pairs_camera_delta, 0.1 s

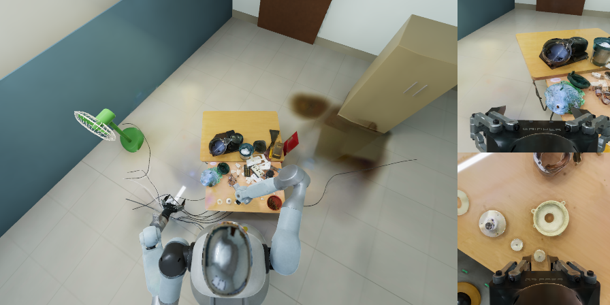R 94 367 1386, 2 41 91, 84 -50 20, 26. L -321 277 1176, 24 -48 84, 96 23 -14, 104. Camera 1432, -1 -41 -91

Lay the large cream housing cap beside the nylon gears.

R: position x=-1 y=+0 z=-1 grip=+7
